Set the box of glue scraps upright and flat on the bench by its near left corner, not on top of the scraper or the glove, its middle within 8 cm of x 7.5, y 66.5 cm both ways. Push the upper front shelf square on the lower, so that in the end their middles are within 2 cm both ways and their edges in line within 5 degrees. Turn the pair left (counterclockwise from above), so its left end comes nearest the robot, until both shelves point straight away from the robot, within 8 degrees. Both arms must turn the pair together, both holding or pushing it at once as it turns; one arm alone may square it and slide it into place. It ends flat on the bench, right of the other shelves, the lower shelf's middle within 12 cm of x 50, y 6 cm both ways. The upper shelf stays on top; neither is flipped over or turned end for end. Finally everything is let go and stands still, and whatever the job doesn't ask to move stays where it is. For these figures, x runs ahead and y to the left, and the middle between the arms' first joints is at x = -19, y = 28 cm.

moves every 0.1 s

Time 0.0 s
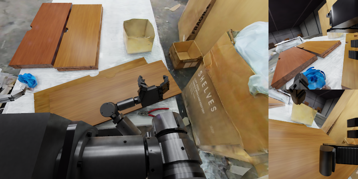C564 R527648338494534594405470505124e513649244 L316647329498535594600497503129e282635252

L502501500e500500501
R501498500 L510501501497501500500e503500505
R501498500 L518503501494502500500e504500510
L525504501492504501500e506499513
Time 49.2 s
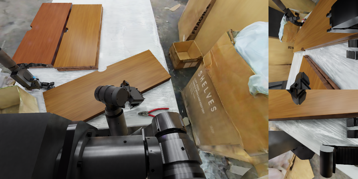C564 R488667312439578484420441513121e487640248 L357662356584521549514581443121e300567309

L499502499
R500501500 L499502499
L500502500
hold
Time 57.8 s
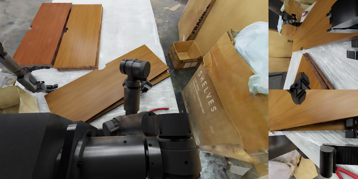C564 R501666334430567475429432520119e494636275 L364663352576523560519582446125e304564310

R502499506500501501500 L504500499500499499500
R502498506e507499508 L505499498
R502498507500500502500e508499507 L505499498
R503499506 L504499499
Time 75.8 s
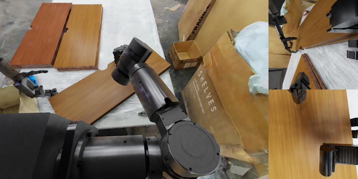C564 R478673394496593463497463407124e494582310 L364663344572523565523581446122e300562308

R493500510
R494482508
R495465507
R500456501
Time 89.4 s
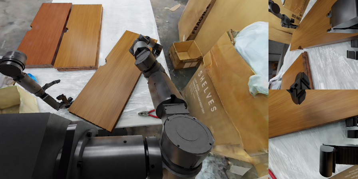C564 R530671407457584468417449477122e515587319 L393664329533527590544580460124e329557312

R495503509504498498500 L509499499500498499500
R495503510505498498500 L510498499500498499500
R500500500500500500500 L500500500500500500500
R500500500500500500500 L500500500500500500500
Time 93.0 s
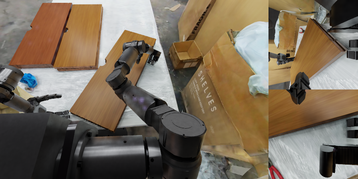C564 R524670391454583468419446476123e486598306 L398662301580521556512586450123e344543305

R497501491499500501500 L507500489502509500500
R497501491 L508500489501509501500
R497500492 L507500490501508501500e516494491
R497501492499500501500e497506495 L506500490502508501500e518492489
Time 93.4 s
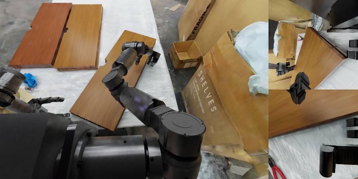C564 R523670388453582467420445477123e483598304 L401662296587520545505587451123e349542303

R497501492e498508495 L508500490502508501500
R497500492 L509501490501509501500
R498500492499501500500 L507501491501508501500
R497501492 L508500491502507500500
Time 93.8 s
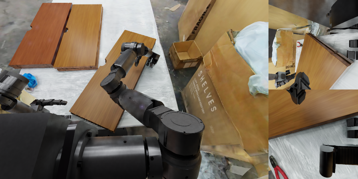C564 R521670385452581467420444477123e482600302 L404662292592521534498588453123e354542301

R497501491498500501500 L509500491502508500500e513498492
R497501491 L509501491502509501500
R498501492e497508494 L509501492501508501500
R497500492e498510493 L510501494501509501500
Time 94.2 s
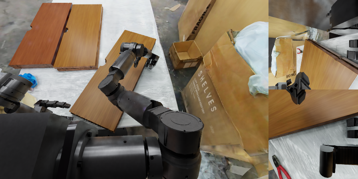C564 R520670382452581466421443478123e480600300 L409662289595521522491589455123e358541299

R497502489499501501500 L512501495502509501500
R497501490 L512502496502509501500
R498501493 L509502497501507500500
R499501496e503510497 L505501502
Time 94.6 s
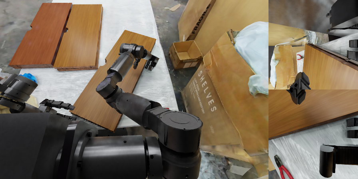C564 R519670379451580466421442479123e478602298 L414663287597521511485590459123e361543298

R500501498e506513498 L503500506
R502502498 L502500506
R502501498 L502500505
L502500504
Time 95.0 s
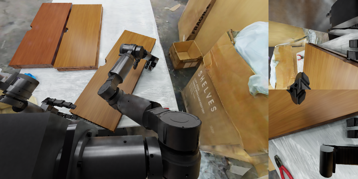C564 R519670379451580466421442479123e479605297 L415663289597521510485590459123e360544299

Re509513498 L501500504
Re511516498 L501500505
R501501499 L502499505
L503499506
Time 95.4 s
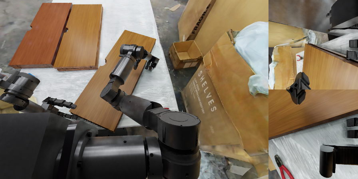C564 R519671378451580465421442480123e481608296 L415663289597522508483589458122e360545299

Re511514498 L503499508
Re513518497 L504499509
L504499509
L504499510
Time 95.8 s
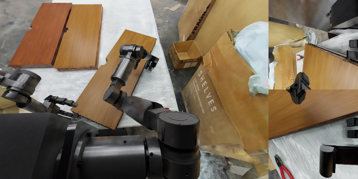C564 R519670378451580465421442479123e483611296 L416663292597522508483589458122e359545300

L504500510
Re514515498 L502500507
Re515516498 L502499506
R501501499 L503499507
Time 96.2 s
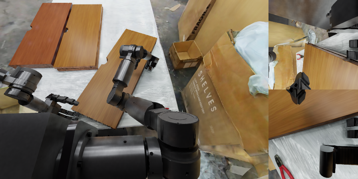C564 R519670378451580465421442479123e486615295 L417663294597522508483589458122e359546301

L503499508
L503499508
Re515513499 L502500507
Re516514499 L502500506
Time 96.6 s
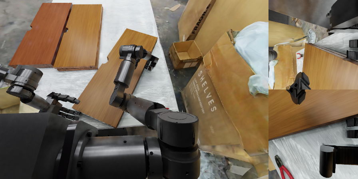C564 R519670378451580465421442479123e488617295 L418663296597522508483589458122e358547301

R501501499 L502499506
L502499506
L502499505
Re516511499 L502499505
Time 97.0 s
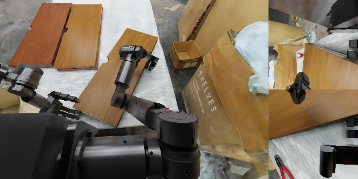C564 R519670378451580465421442479123e489618295 L418663297597522508483589457123e358547302

Re517512499 L502500505
R502501499 L502500505
L502499505
L501499505
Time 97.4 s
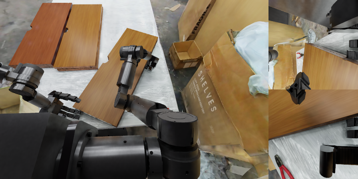C564 R519670378451580465421443479123e492620294 L419663298597523507483589457122e358548302

Re516509500 L502499505
Re517509500 L502499505
L502499505
L502499506
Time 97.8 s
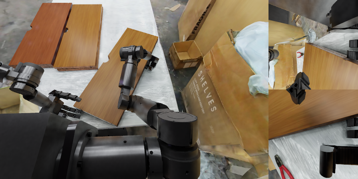C564 R519670378451580465421442479123e496623294 L419663299597522508483589457123e358548302

L501500505
Re515507500 L502500505
Re516507500 L502499504
L501499503
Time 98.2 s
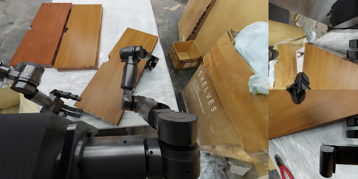C564 R519670378451580465421443479123e499624294 L420663300597522508483589457123e358548302

L501500503
L501500503
L500499503
L501499503
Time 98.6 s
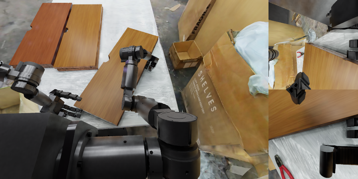C564 R519670378451580465421442479123e499624294 L420663300597522508483589457123e358549302

L501500502
L501499502
L501499503
L500500503
R500500499 L498499497
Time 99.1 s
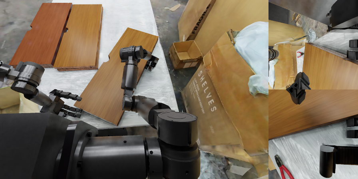C564 R519670378451580465421442479123e499624294 L420663300597522509484589458123e358548302

L496498492
L496498493
R500500499 L493499499500496500500
Re509503500 L489499505499492500500
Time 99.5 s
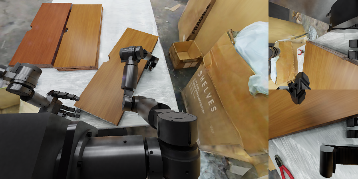C564 R519670378451580465421442479123e500625294 L418662300597521515487590458123e357546302

R500501499e510503501 L487499505498491499500
L488500504498491499500
L489500505498491500500
R499500499 L489500507498490500500
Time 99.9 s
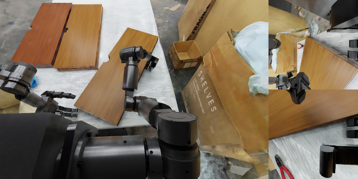C564 R519670378451580465421442479123e501626294 L412661302594520528494589454123e353545303

L489500507498490499500
L490500506499492499500
L489500507499492499500
L489500508498490499500
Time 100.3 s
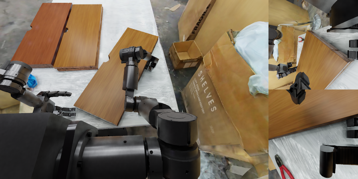C564 R519670378451580465421442479123e502626293 L407661305589520540502588452123e349544304

R500500499e506501501 L489500508498490499500
R500500499499500501500e506502501 L490501507498491500500
R500501499 L491501508498491500500
L490500508498491499500
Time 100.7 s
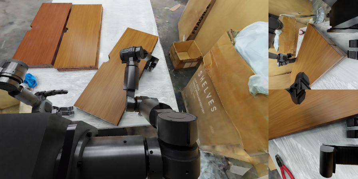C564 R519670377450579465421442479123e503626294 L403662309583520552510586450123e345544305

L489500509498490499500
R500500499 L491501508499491499500
L492501508499492499500
R499500499 L492501510498491500500
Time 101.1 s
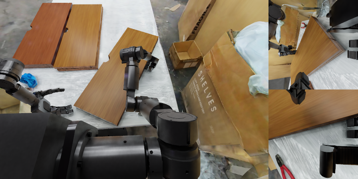C564 R519671377450579465421442479123e503626294 L399662312575521562518585450123e341544306

L491500511498490500500
L491501509498491499500e486506506
R500500499 L493501510498491499500e485508507
L494501511498491499500
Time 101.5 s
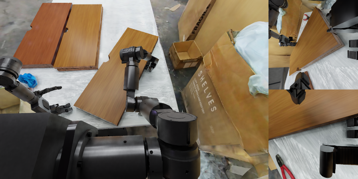C564 R519670377450579465421442480123e503626293 L395662316566522572526583451123e336546308

R499501499 L495501512498490499500
L495501511499491500500
L497501511499492500500
R500500499 L499501513498491499500e488513506
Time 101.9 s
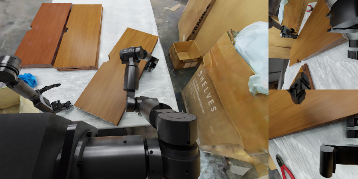C564 R519671377450579464421442480123e503626293 L393663322555523580534582453123e334548309

L499501513498490499500e486515507
L499501512498491499500
L502501512498491499500
R500500499 L505501512498490500500
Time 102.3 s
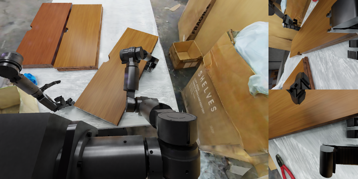C564 R519671376450579465421442480123e503627293 L394663328543525587542580457123e330553311

L505501512498491500500
L505501510498492499500e496514504
R498501500 L505501503499495500500e496513504
R495501501 L506501498
